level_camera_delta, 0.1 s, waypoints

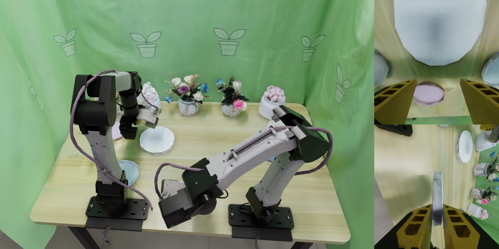R 8 702 410, -11 78 62, 10 -61 78, 13. L -217 764 716, -1 100 0, -12 0 -99, 79. Camera 823, -1 72 70, 100 2 0

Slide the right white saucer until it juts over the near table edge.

R520489545463507508488 L510544498499500500501
